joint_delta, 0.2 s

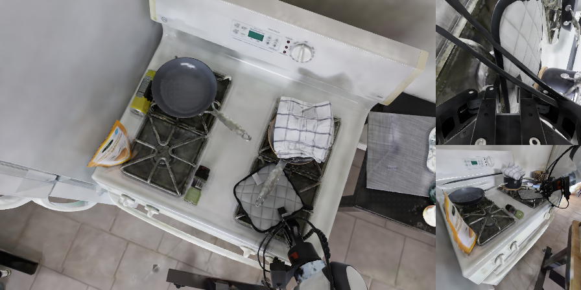R joints 24 -9 -49 -153 99 142 -53, 489 -100 50, 75 40 -53, 47 25 85, 22. Camera 451 92 954, 22 4 -97, 19 -98 0

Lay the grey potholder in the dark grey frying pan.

R402316550453255579693478
